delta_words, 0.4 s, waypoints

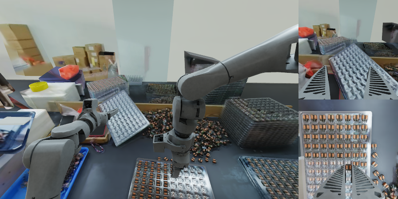R 111 534 292, 0 100 -1, 11 1 99, 17. L -243 397 566, 0 34 94, 100 0 0, 119. Base. Camera 600, 0 50 87, 100 -1 0

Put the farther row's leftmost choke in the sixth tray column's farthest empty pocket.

R left 1 down 7 near 6 close 3 L left 1 down 1 tipleft 1 B500500500
